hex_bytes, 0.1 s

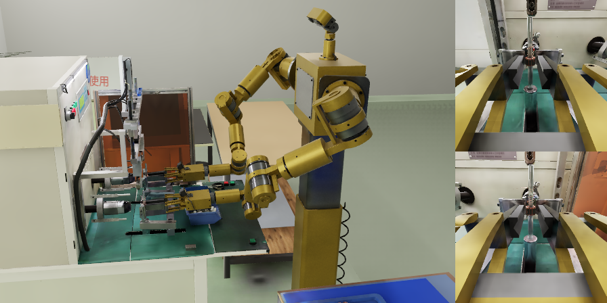R -323 804 1890, -99 5 -13, -13 -1 99, 22. L -288 803 1623, -99 6 -13, -13 0 99, 22. Camera 917, 0 34 94, 100 0 0

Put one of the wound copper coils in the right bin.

8147F4807800800800BF38017FB812800800800BF9
